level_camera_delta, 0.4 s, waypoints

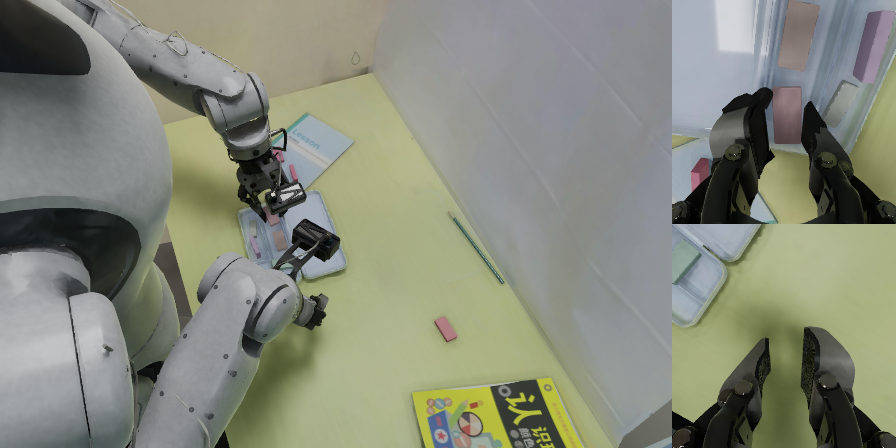R -42 774 376, 25 88 40, 84 1 -54, 23. L -127 827 603, 17 95 -24, -87 3 -49, 20. Camera 859, 0 82 57, 100 0 0

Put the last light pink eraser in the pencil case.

R504502510499493499499 L502506498500499499488
